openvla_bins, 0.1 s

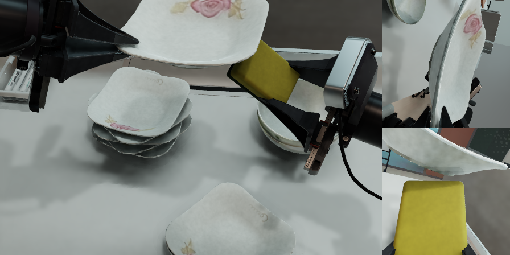R 106 -53 522, -87 -38 31, 46 -85 26, 47. L -70 -86 451, 88 8 47, 32 -82 -47, 9. Camera 609, 0 -68 -74

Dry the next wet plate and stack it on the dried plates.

128 128 128 128 128 128 7 128 128 128 128 128 128 0
